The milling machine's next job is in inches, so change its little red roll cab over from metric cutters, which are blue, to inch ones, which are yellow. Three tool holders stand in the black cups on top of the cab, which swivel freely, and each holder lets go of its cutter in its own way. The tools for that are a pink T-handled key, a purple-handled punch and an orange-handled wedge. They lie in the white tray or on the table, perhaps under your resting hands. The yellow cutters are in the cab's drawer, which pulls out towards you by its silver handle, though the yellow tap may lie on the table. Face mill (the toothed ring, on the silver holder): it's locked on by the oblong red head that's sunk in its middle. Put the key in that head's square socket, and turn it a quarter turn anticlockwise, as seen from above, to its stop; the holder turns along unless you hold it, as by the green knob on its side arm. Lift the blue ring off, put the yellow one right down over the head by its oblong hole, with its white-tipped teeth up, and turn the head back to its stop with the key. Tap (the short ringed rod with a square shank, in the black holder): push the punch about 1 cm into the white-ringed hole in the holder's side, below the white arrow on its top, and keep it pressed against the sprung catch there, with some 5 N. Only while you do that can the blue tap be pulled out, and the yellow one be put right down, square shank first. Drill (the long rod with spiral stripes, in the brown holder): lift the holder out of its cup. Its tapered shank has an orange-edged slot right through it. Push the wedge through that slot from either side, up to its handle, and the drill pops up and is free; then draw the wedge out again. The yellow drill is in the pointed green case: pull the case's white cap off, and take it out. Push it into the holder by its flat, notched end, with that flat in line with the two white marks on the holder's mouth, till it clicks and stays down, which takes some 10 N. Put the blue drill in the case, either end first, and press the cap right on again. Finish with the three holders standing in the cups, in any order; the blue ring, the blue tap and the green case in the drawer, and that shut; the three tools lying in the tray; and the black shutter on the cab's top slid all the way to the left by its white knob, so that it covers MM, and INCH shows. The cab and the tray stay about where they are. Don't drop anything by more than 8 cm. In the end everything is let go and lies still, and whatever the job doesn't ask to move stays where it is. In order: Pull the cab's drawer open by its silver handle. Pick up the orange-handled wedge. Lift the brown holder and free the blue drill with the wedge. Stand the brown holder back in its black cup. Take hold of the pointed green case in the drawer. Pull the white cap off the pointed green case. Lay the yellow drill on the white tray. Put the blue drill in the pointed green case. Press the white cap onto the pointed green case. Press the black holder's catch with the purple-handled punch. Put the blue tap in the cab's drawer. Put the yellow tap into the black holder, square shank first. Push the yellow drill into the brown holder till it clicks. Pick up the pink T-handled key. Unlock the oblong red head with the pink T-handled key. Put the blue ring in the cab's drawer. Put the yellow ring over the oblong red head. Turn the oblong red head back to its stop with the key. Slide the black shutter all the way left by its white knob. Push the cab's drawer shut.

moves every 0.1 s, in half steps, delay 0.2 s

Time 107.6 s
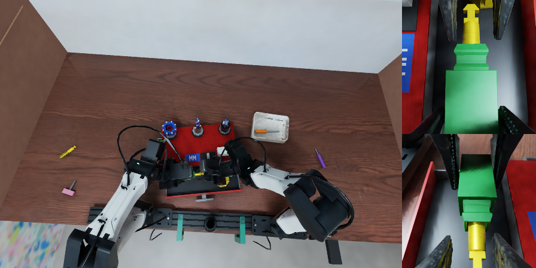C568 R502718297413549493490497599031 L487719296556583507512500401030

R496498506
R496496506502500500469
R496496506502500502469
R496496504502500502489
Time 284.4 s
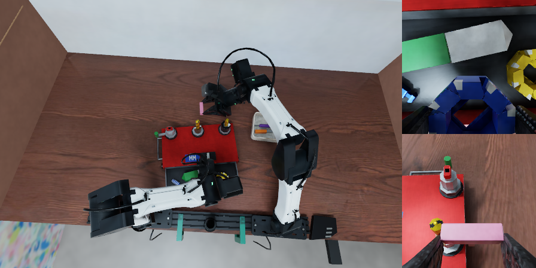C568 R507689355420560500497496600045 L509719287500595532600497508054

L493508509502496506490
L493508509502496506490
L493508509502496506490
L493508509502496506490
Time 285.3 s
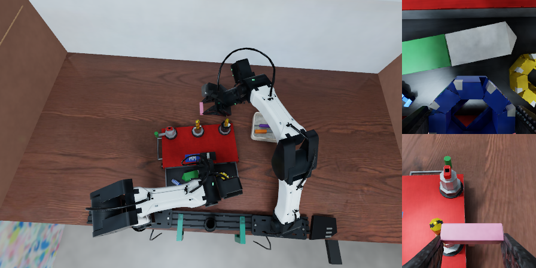C568 R507689355420561500497496600045 L508720288498594533599499510054

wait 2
L496510498
L492522499500500502490
L490542497
L488554499500498504490
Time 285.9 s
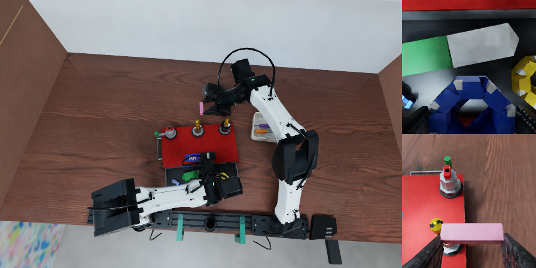C568 R507689355420561500497496600045 L508721288497594533599499510054

L490552499
L494544498500498500490
L500528500
L502516500502498498490
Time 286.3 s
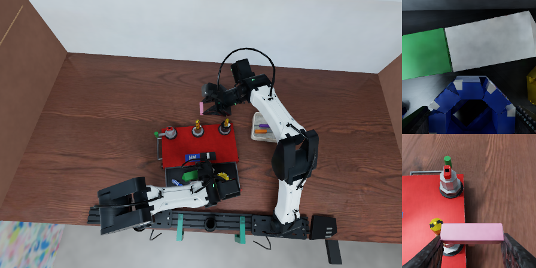C568 R507689355420561500497496600045 L507730288496594534599500511054

L502508500
L500506500
L496506500
L498506498
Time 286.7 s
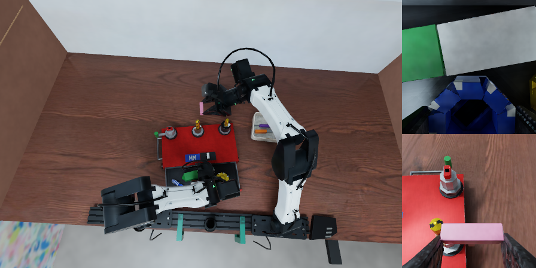C568 R507689355420561500497496600045 L508731289497594534599499512054

L498506498
L498504498
L498504498500502500514
L498502500500502500512
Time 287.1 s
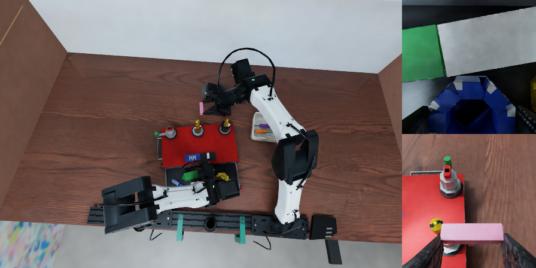C568 R507689355420561500497496600045 L507731289497594534599499513054

L500500500500502500510
hold
hold
hold
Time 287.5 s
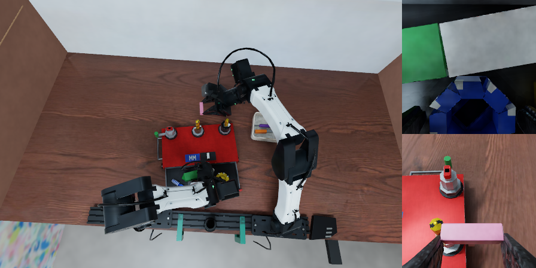C568 R507689355420561500497496600045 L507732289497594535599499513066

L506492502500500498500
L512484503500500494500
L518468505501500492500
L526452504503502488500
L528432506503502486500
L528420506503500486500
L522422505501500488500
L518428505501502490500
L516446503500500494500
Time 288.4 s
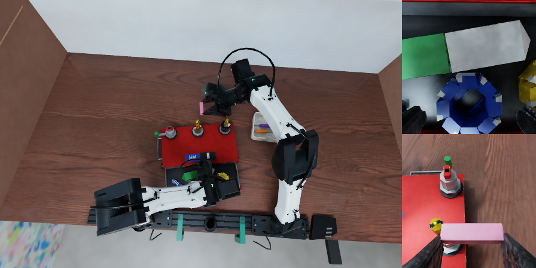C568 R507689355420561500497496600045 L508723289498594535599497513066

L518462501496500496500
L539474507488498495506
L559484514482496495506
L578488521476492494500
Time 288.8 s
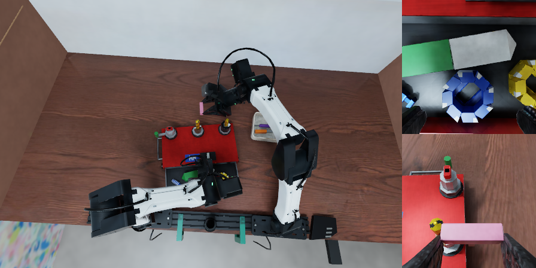C568 R507689355420561500497496600045 L509718289498594534599497513068

L579490519474492494500
L575488517475494492500
L565488512479496491500
L547500507484498495500
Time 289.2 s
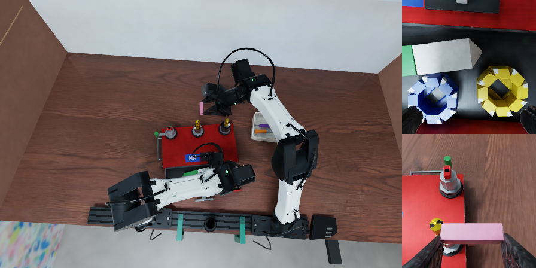C568 R507689355420561500497496600045 L520717293498597525598498519071

L534510502488498497500
L524514500490498499500
L522512503490498499500
L522502505494498496500
